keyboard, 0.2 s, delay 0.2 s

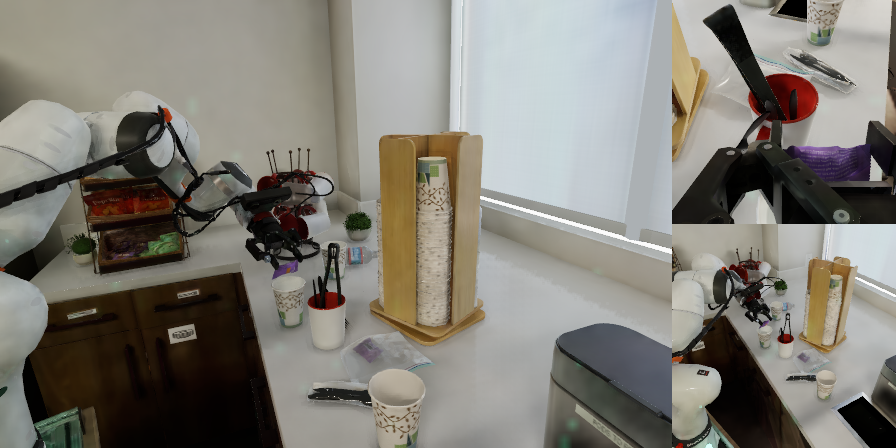R -137 346 891, 53 47 -71, -79 -2 -61, 65. Camera 527, -2 28 96, 100 6 0

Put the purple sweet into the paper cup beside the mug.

> x10
